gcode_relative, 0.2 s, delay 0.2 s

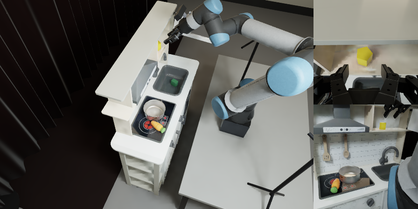R 460 -71 347, 67 1 -74, 1 -100 0, 56. Camera 180 884 1077, 20 -58 -79, -94 -34 1

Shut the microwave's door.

G91 G1 X-4.5 Y-2.8 Z9.7 A-0.1 B2.7 C-0.1 S56.3
